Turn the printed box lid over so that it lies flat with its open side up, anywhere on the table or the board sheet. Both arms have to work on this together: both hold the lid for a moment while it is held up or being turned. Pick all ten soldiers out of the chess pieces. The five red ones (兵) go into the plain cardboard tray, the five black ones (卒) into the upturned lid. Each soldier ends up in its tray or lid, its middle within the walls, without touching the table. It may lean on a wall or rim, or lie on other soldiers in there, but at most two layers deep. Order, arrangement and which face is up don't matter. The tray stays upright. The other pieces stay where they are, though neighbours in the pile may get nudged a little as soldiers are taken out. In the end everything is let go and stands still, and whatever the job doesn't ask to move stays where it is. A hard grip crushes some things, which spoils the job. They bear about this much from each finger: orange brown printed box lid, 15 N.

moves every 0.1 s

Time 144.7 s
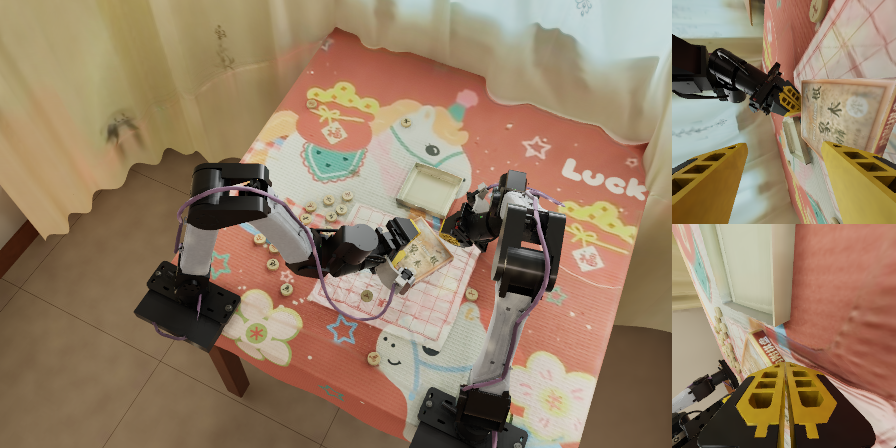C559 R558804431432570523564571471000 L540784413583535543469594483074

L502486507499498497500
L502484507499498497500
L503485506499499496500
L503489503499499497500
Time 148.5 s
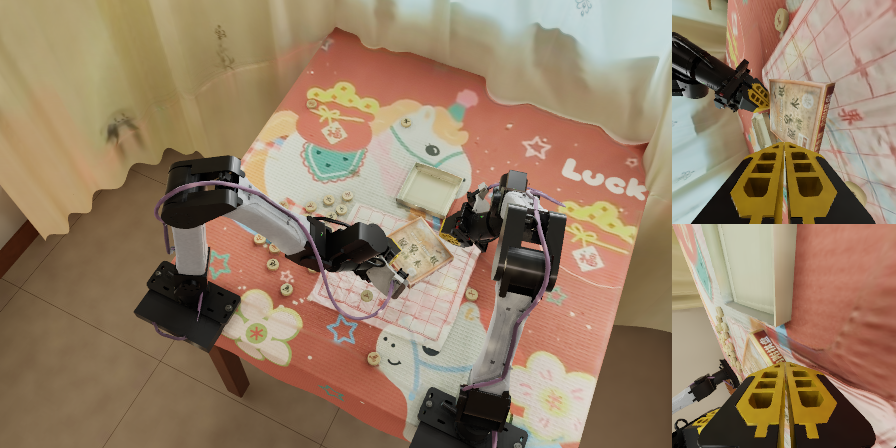C559 R558804431432569523563572471000 L532789409569562537451578460000

L495535499500501510500
L494532500500500509500
L494529500500500508500
L495521500500500506500
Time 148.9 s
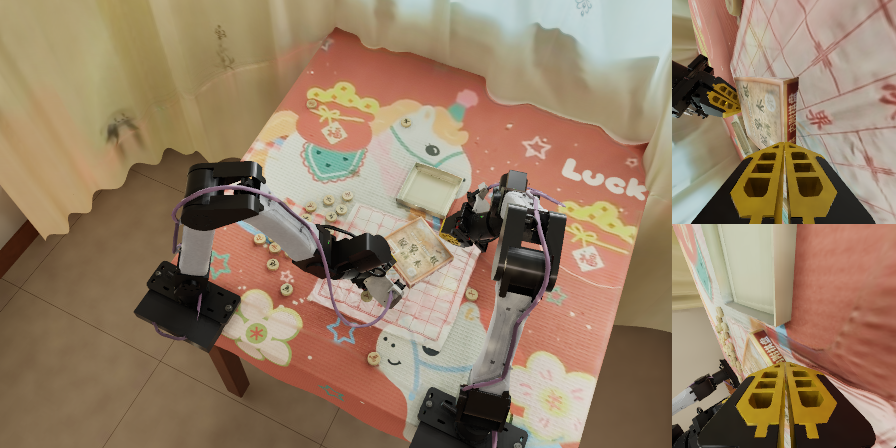C559 R558804431432569523563572471000 L530800408562569537443572460000

L496516500500500504500
L499508500
L500504500
hold
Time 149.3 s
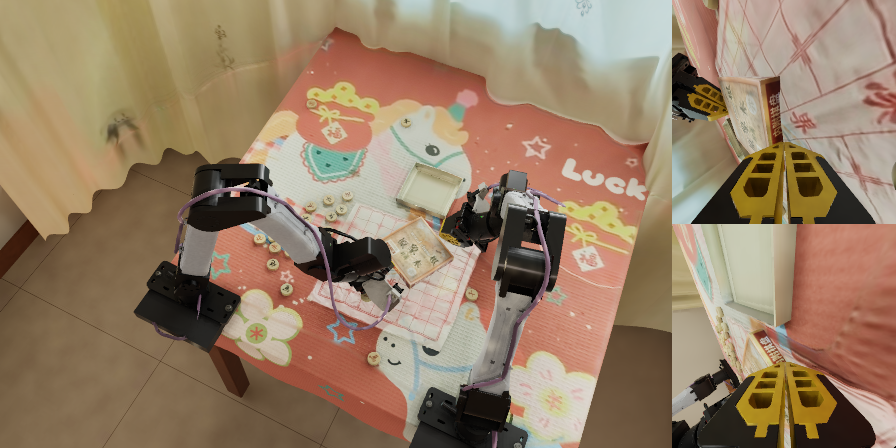C559 R558804431432569523563572471000 L529803408560571536441570460000

hold
hold
hold
R497501499500497500500 L504500501
R494501498500495500500 L506500503
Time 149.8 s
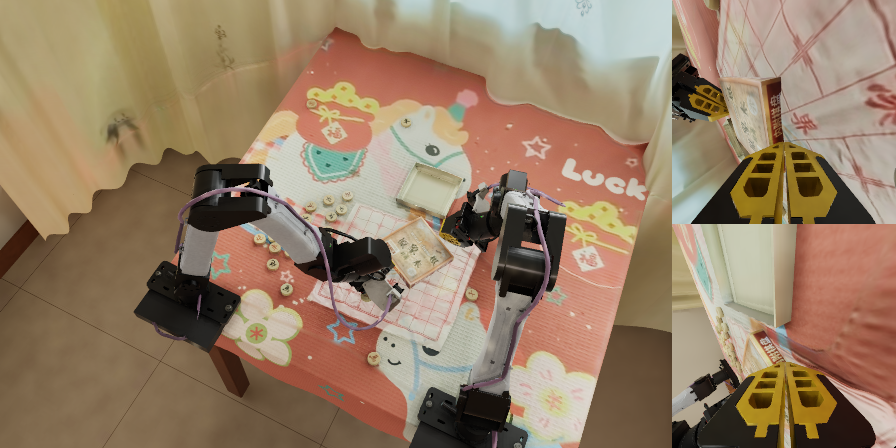C559 R558804431432569523563572471000 L529804408560571536441570460000

R493501496500495500500 L508499505
R492500493500495500500 L511495506501500499500
R493500493500496500500 L515483506503500495500
R494499494500496500500 L516474508504499492500
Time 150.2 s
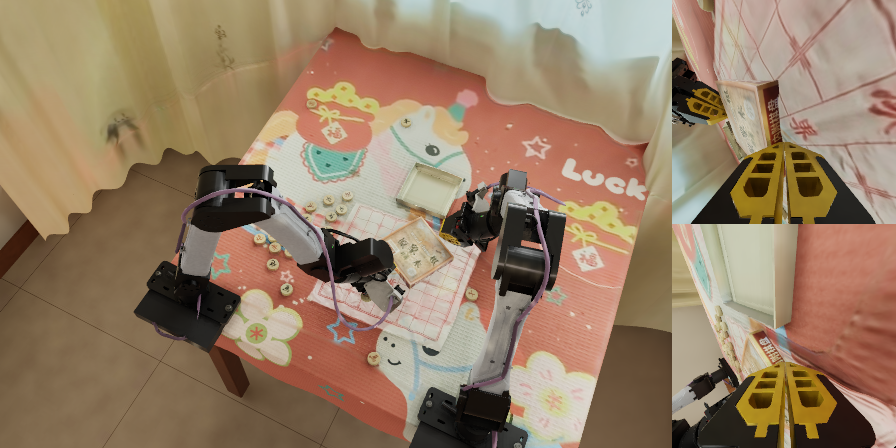C559 R558804431431570522564572472000 L530804408560571536440570462000

R495499494500497500500 L517467509506499487500
R496499495500497500500 L519460509508499483500
R497499496 L520451511510498478500
R498499497 L518446511512498475500
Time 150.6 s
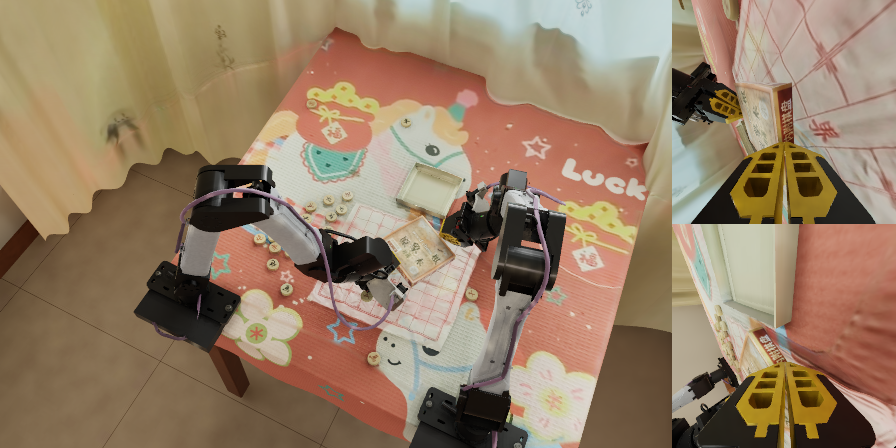C559 R558804431432570522564572473000 L533800409567564539446577467000

R500499498 L519444512513497472514
R501500498 L520444512514497470512
R499501496498497501500 L518452513513497473523
R498502495498497501500 L514464512512497477514
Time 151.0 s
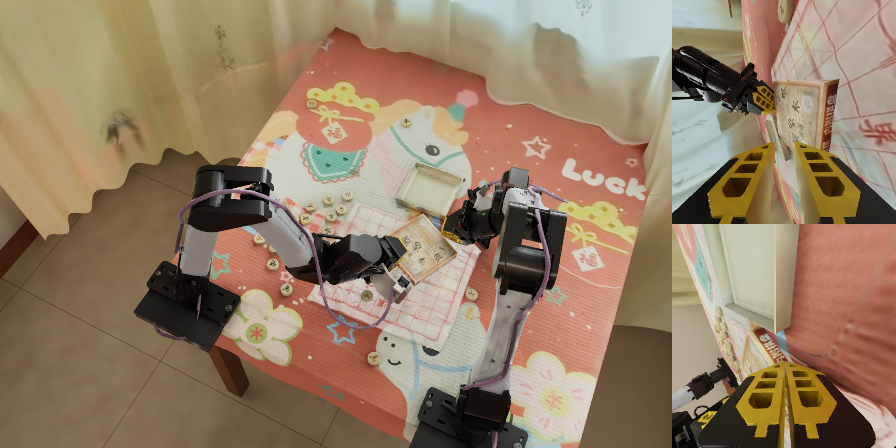C559 R559804432432570521565571473000 L537790411579543544464590477022

R498500497 L510480511509497485510
R499499498 L506492510507498492500
R499499499 L509483511505497494524
R499500498 L512472512504497494523
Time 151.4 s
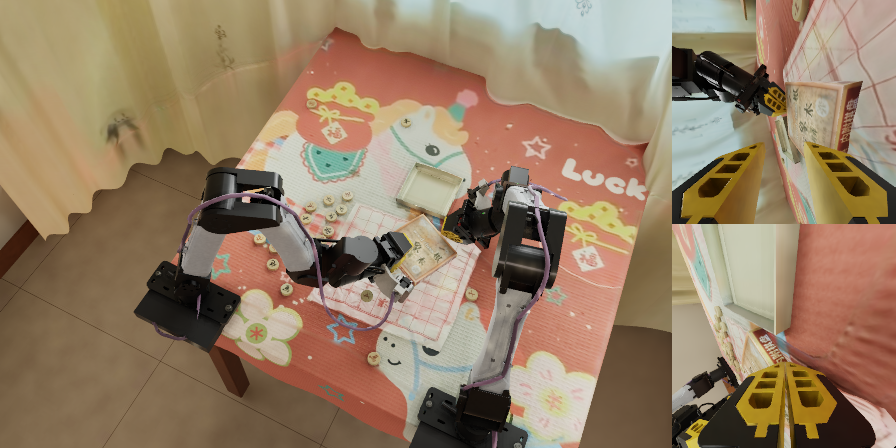C559 R559804432432570520565571473000 L539789412581535546469594482044

R499500497 L512471512502497495532
R499500497 L511471512500497496521
R499500497 L508473512499497497514
R499500497 L508473510498497497500
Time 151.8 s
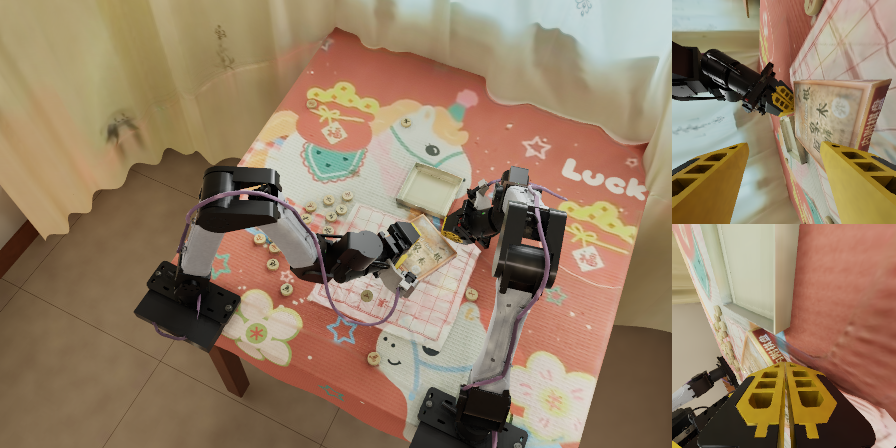C559 R559804432431570520565571474000 L541786414581535547469594483073

R499500498 L507475508498497497500
L506478507499498496500
L504481506499498496500
L504482506499498496500
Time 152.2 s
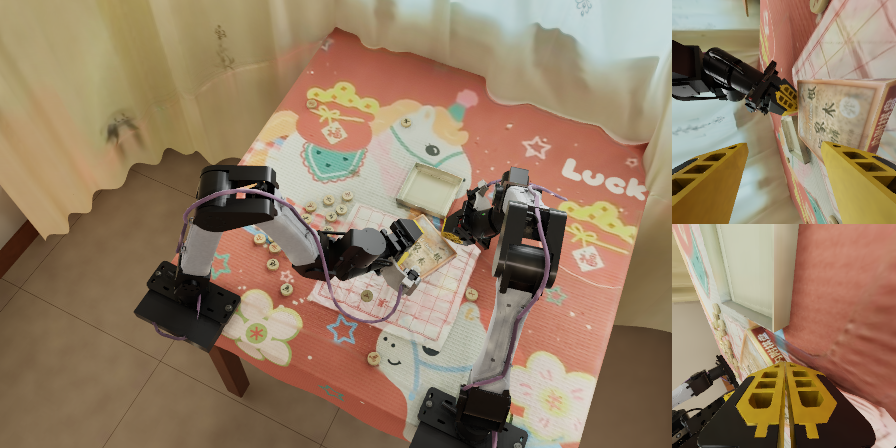C559 R559804431431570519565571474000 L541785414580536547468593483073

L504481506499498495500
L504481506499498495500
L504481505499498495500
L504486503499498496500
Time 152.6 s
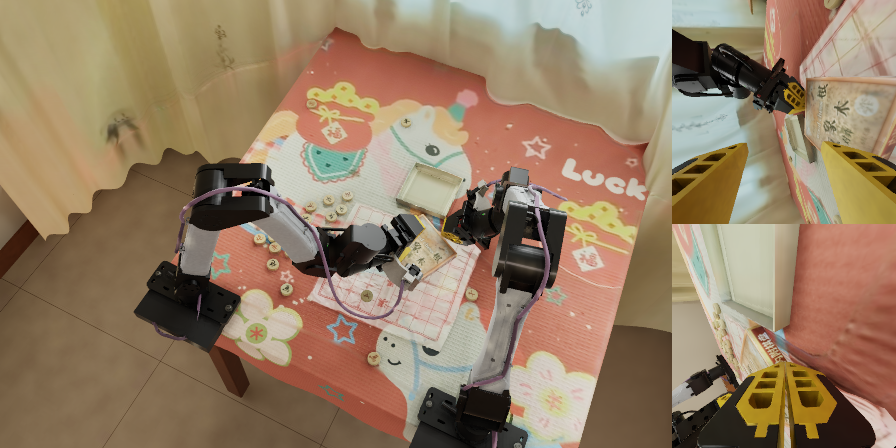C559 R559804431431570519565571475000 L542781415581534548472594482073

L502494501
hold
L498503501
L499503501
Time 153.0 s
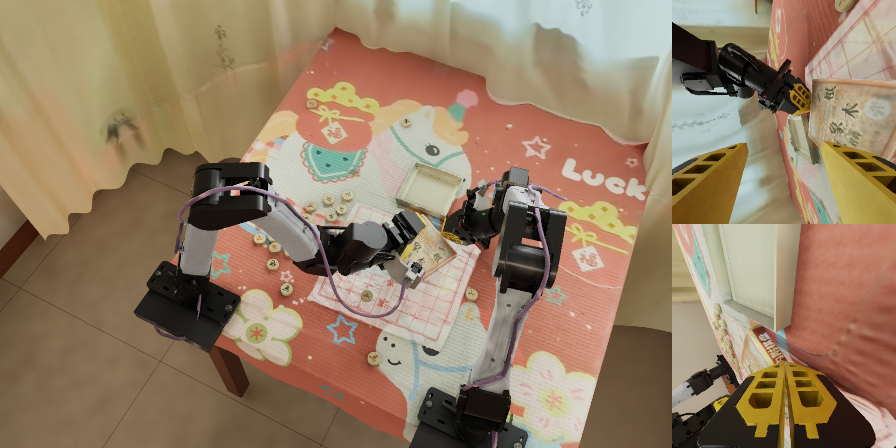C559 R559804432431570519565572475000 L543780415581533548473594481073

L499502501
L499502501
L499502501
L499502501
L499502501
L499502501
hold
R498500499 L489514494493499508460
R496500499 L478526488486499515460
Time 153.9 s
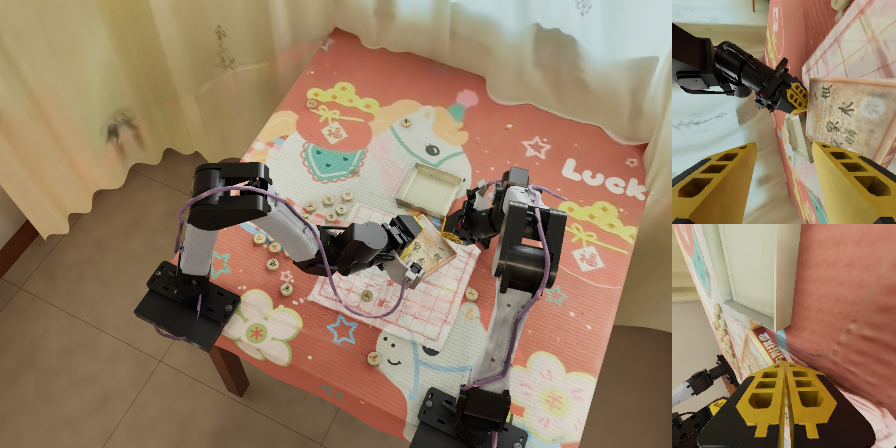C559 R559804432431570519565572475000 L541782415579537549470593478045

R494500498500499500500 L473525482483499518460
R492501497500498500500 L473517476481500516466
R491501497 L480509475483501512476
R490501496500497500500 L486504475485502509500
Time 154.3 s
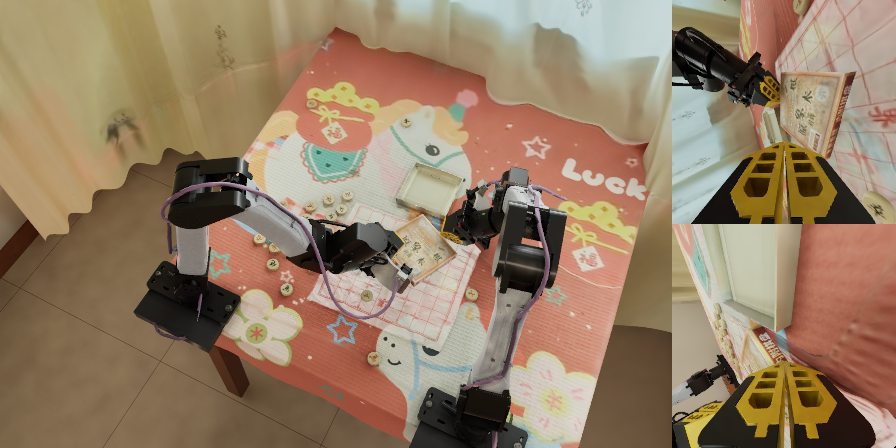C559 R559804432431570519565572475000 L534786412572554544459584464000

R491501496 L493501481490502506500
R492501496 L496500486493502504500
R494501496 L499500489496503502500
R495501496 L501499490497503501500
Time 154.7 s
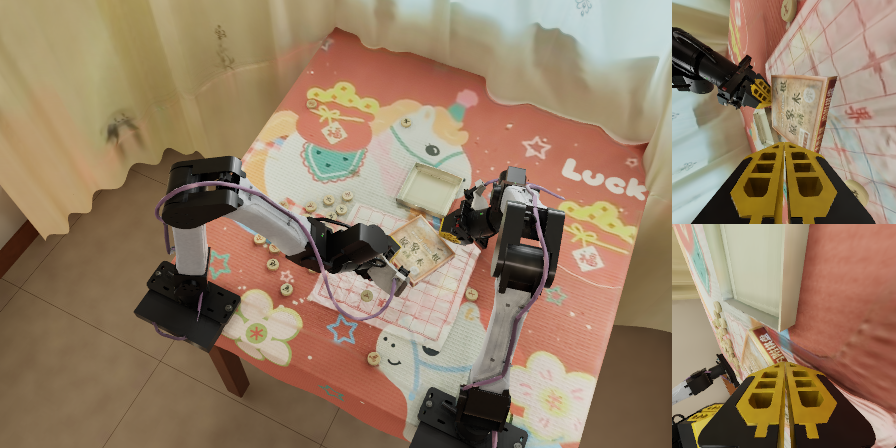C559 R558804432431570518565572475000 L532787410569559542456580459000

R495501496 L503496490498503500500
R495501497 L503495491498503500500
R495501497 L503495492498503499500
R497500497 L502496496
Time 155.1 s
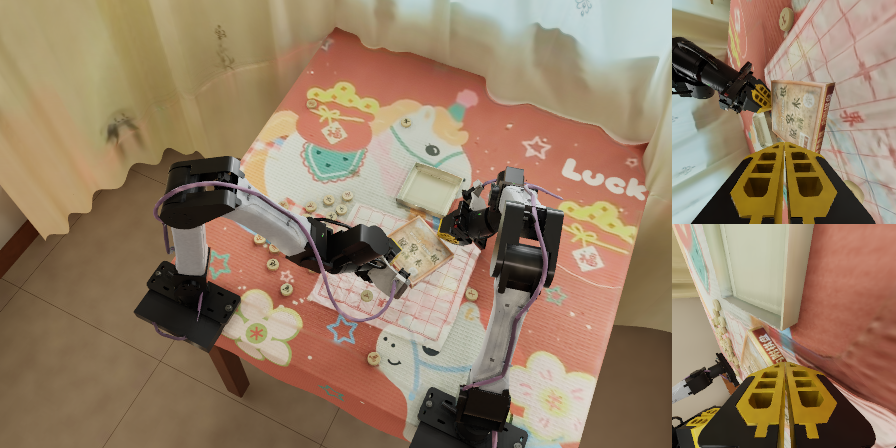C559 R557805431430570517566572476000 L533786408570560539455579458000

R499500498 L501498498
hold
R501498501
R501498501
R501498501
R501498501
R500498501
R500498501
R500498501
R500498501
R500498501 L499509500500500503500
L497518500500500506500
L494530500501500509500
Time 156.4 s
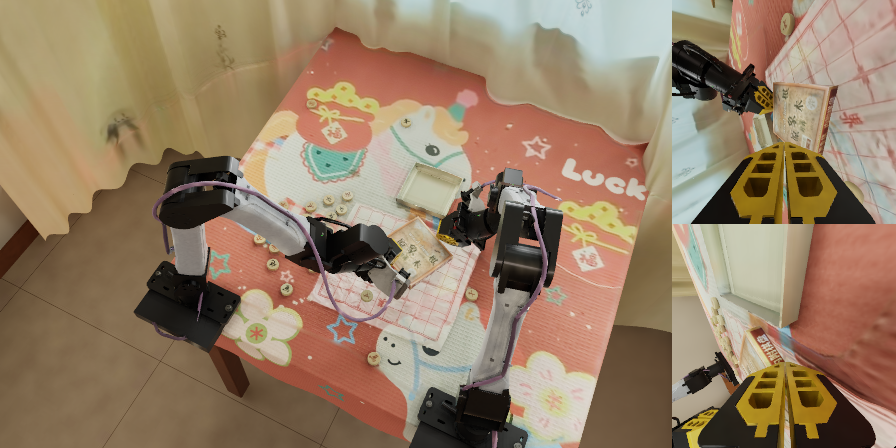C559 R556805430430570517566572476000 L533787408570561538455579458000

L492541500501500512500
L491546501501500513500
L490544502501500513500
L491535502501500510500
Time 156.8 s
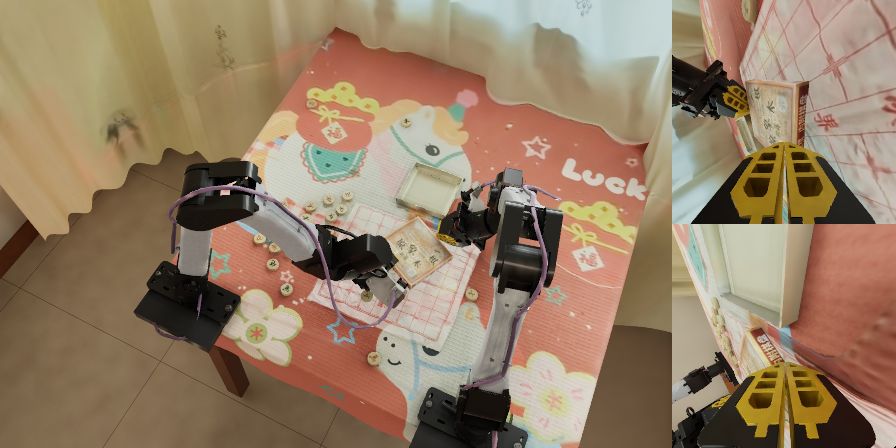C559 R556805430430570517566572476000 L531797407563568538446574459000

L492528502501500509500
L494520502500500506500
L495516502500500505500
L495513501500500504500
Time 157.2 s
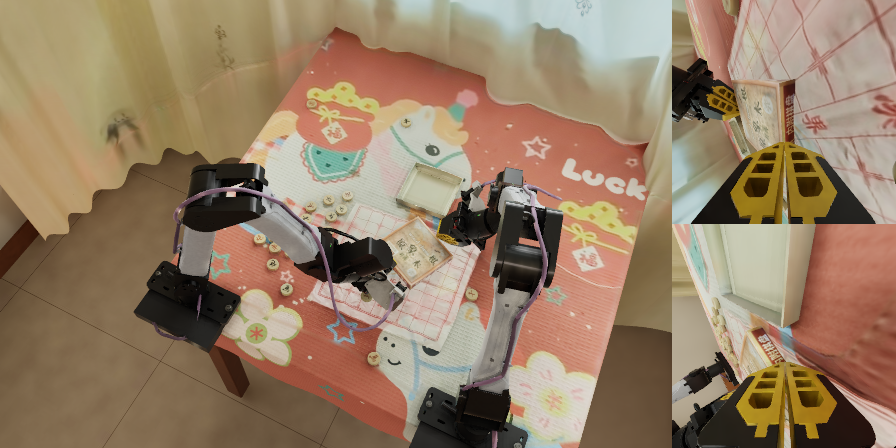C559 R556805431430570517566572476000 L530800407561569538444572459000

L496513501501500504500
L496513501501500504500
L495513502501499504500
L496511502500500504500
L497506502
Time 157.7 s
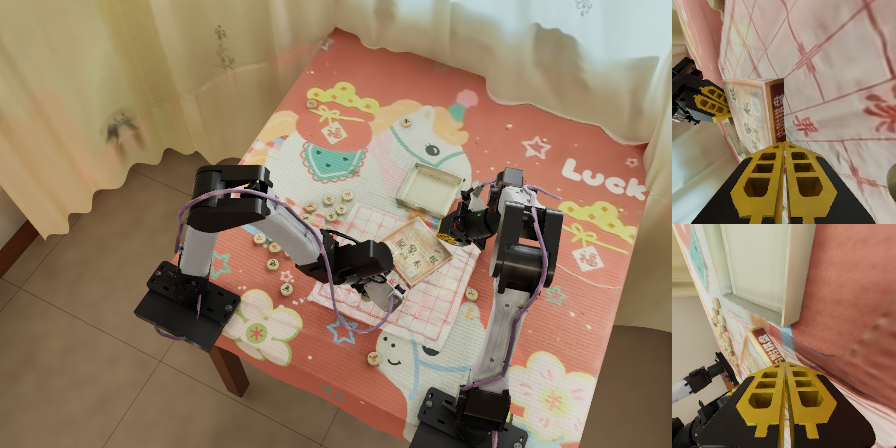C559 R556805431430570517566572476000 L529803407559571538442570459000

L499502501
hold
hold
R499500499 L502501502
R498500499 L506501504501500500500
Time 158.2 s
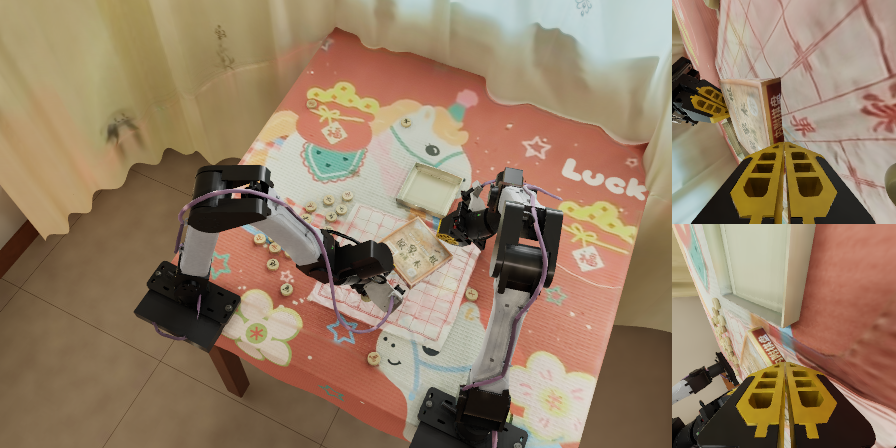C559 R556804431430570517566572476000 L530803407559571538442570459000

R497500498 L507500505
R497501497 L506500507
R498500498 L506492507501499498500
R499500498 L507486507502500496500
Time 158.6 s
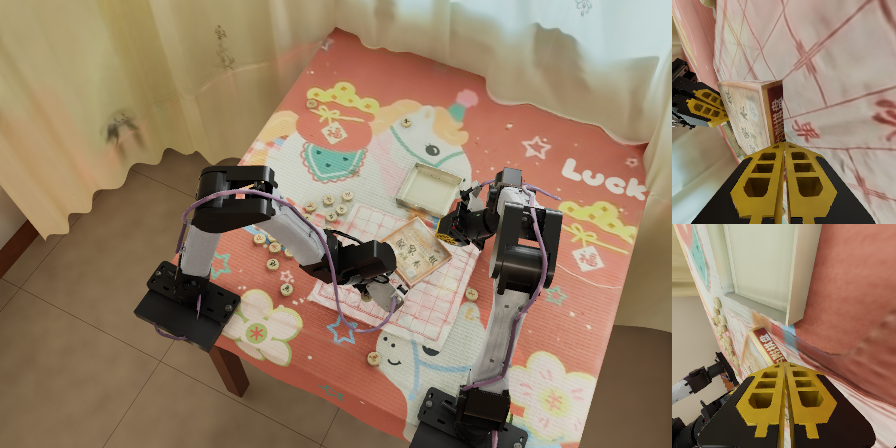C559 R556804430430570518566572477000 L530804408558572538441570459000

R499501498 L509479507503500494500
R500501498 L510473508504499492500
R501502498 L512466509505499489500
R502502499 L515460510507498486500
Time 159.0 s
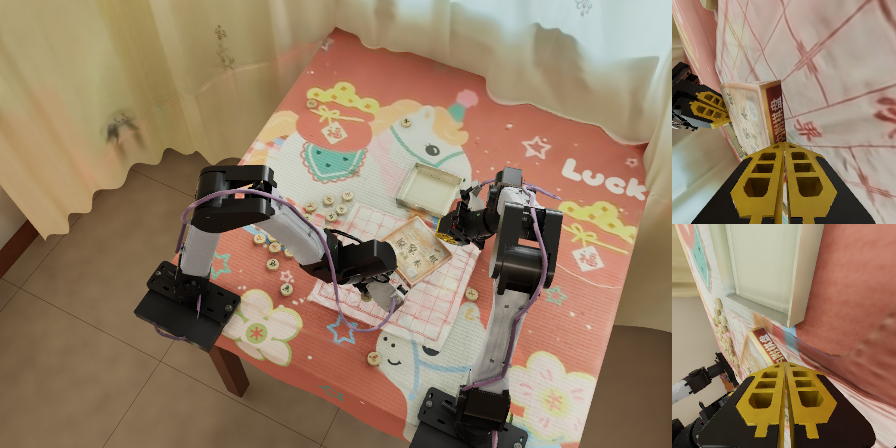C559 R556804431431570518566572477000 L531803408559571538440570462000

R502502499 L514459510507498484500
R502501499 L513460510507498484500
R500502498 L511465509506498486500
R499503496497499501500 L509470508505497488500
